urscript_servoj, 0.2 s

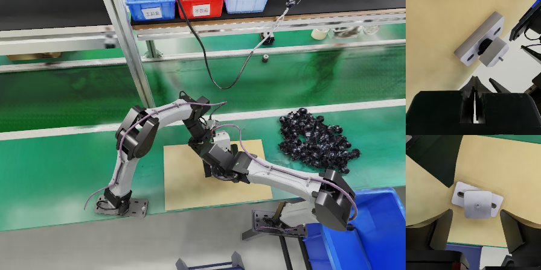R joints 65 82 54 -36 25 40, 178 -56 96, 56 18 -81, 31 -95 1, 82. L joints -36 124 92 -63 44 -9, 218 4 72, -45 -53 -71, -24 -70 67, 0. Camera -149 -7 947, 47 3 -88, 10 -100 2
servoj([1.1261, 1.4224, 0.9377, -0.6318, 0.4441, 0.7068]) # right
rq_move(14) # right
servoj([-0.6201, 2.1647, 1.6070, -1.1004, 0.7703, -0.1585]) # left
rq_move(255) # left

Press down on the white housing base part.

servoj([1.1125, 1.4459, 0.9036, -0.5836, 0.4333, 0.6925]) # right
rq_move(12) # right
servoj([-0.6529, 2.1905, 1.5435, -0.9576, 0.7767, -0.2131]) # left
